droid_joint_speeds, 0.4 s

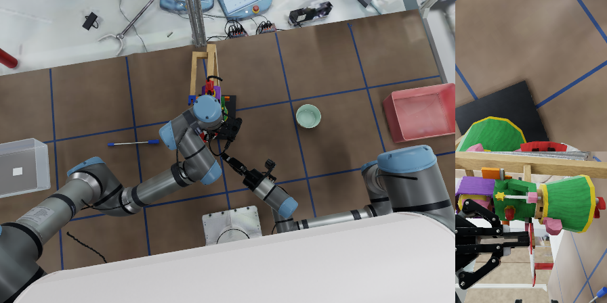R joints 0 -66 99 3 38 95, 329 -24 280, 77 63 -10, -7 -7 -100, 31. L joints -35 -150 -101 -64 -111 58, 442 -6 295, 6 -4 -100, -82 56 -7, 11. Camera 155 -8 1347, 18 -3 -98, -18 -98 -1

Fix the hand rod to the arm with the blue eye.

[0.00, 0.00, 0.00, 0.00, 0.00, 0.00, 0.65, -0.01, -0.02, -0.03, 0.05, -0.01, 0.01, 0.73]
